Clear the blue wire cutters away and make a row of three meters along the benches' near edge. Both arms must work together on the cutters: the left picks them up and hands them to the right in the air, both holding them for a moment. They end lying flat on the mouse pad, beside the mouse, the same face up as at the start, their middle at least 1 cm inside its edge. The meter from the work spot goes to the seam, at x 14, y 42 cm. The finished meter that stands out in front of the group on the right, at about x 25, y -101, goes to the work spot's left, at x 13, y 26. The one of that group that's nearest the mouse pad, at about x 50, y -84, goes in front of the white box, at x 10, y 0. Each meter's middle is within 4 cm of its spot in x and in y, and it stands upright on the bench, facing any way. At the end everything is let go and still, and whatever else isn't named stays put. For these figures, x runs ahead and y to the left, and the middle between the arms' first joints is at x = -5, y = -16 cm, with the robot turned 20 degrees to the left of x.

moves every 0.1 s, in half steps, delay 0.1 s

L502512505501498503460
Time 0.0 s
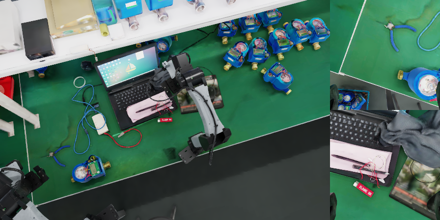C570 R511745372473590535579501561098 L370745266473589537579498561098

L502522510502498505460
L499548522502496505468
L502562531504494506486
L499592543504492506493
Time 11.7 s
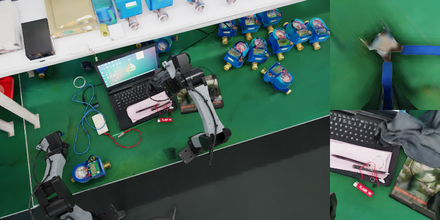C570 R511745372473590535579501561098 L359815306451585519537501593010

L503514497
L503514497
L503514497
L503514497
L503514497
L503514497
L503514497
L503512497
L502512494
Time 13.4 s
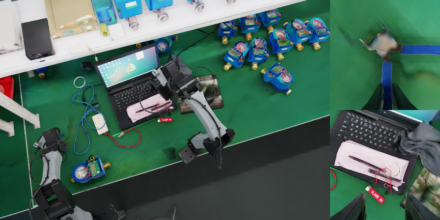C570 R495747363461586534567501574041 L362803306456589514539505592010

R389518425507478514500 L555334550522524510491
R385526428506480511500 L581360549518540508491
R383532427505480509500 L598378549517552507491
R382534431506480507500 L617410547513566506491
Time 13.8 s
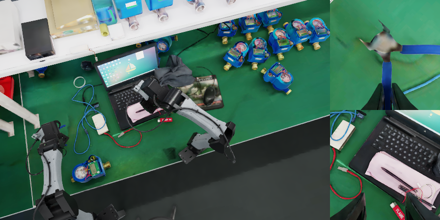C570 R473750349448580529552502586041 L373786312458588525554502584010

R382536429508478508500 L629434543511574505491
R387534433509478508500 L629434545513576506491
R390534437510478507500 L626428546515576506491
R402544455507482503500 L612440538511568505491
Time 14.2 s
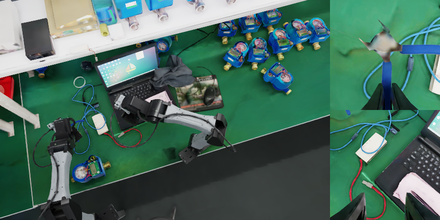C570 R452755337438575523536501593041 L392780320471587540581500558010

R411554470506486502500 L600448535509562504491
R432558496504494500500 L583450530510550502491
R448560514 L569458526508542501491
R465546515 L551462518508530501491
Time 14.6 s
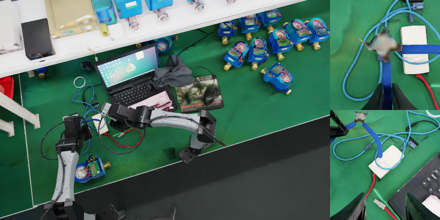C570 R438764334435573521531501595041 L405778324483587546594501534010

R475530513501500498500 L539464515508522501491
R488510508 L521478507506512501491
R494498504 L510488502504506502491
R497496503 L506488501
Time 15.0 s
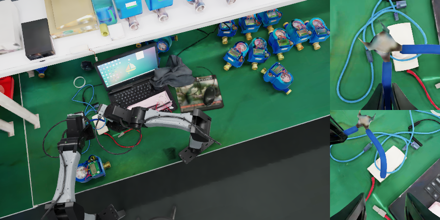C570 R436767334436574521531500595041 L407777325486587547596500527010

R496496505 L506488501
R496496505 L506488501
R496494505 L506488501
R496494505 L506488501
R496494505 L506488501
R496494505 L506488501
R496494505 L506488501
R496494505 L506488501
R497494503 L504488500
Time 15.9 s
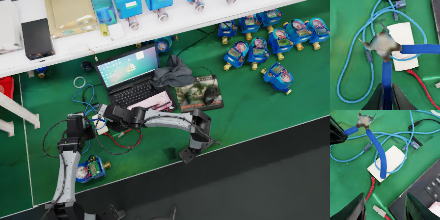C570 R436768334436574521531500595041 L408777325486587547596501527010

R497492503 L504488502
R497492503 L502490501
R497492503 L500490500
R497492503 L500490500
R497494503 L500490500
R498494504 L500490500
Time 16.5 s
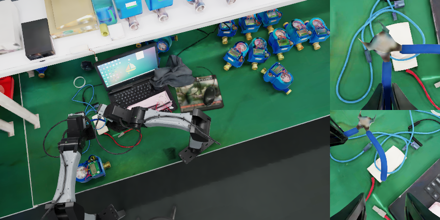C570 R435767335436574521531500595041 L408777325486587547596501526010

R499494502 L500490500
R499496502 L501490498
R497496501 L501490498
R497496501 L501490498
R498496499 L501492498
R498496499 L501492498
R497494501 L501492498
R497494501 L501492498
R499496502 L501492498
R500496500 L501494498
L501496498
hold
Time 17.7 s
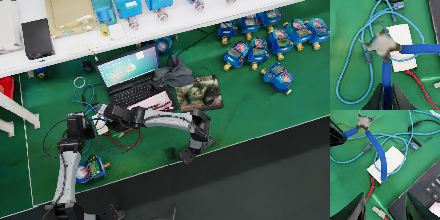C570 R435767335436574521531500595041 L408776325486587548596500526010

hold
hold
hold
hold
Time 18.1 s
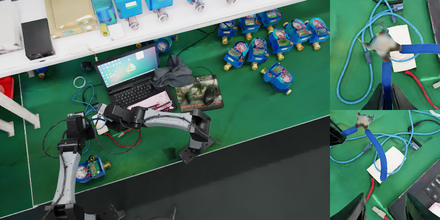C570 R435767335436574521531500595041 L408775325486586549596500526010

hold
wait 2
R488512503502498501500
R476526509500496500500
R461528514500494500500
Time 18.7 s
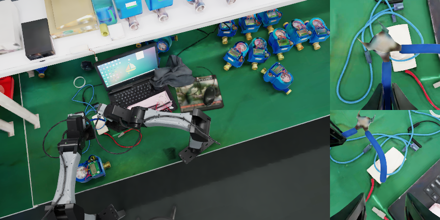C570 R434767336435573521531500595041 L408776325486586548596500526010

R452530514500492500500
R452522510500492504500
R458520506500492504500
R466526503499494502500
